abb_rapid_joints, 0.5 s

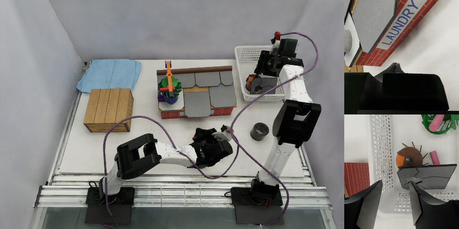R joints -11 118 108 -34 -12 2, 537 -379 180, 72 7 -69, -7 -98 -17, 44. L joints -74 120 75 -1 -63 9, 271 -78 92, 95 -5 -32, -29 -60 -75, 0. Camera -157 10 958, 51 3 -86, 1 -100 -4
T_ROB_R: MoveAbsJ [-10.9,117.6,107.5,-34.5,-12.4,2.0], vmax, fine, tool0;
T_ROB_R: g_MoveTo 44.4;
T_ROB_L: MoveAbsJ [-74.0,119.9,74.8,-0.7,-63.3,9.3], vmax, fine, tool0;
T_ROB_L: g_MoveTo 0.0;

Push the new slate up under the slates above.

T_ROB_R: g_MoveTo 44.9;
T_ROB_L: MoveAbsJ [-67.8,116.9,90.4,-37.0,-48.7,-40.0], vmax, fine, tool0;
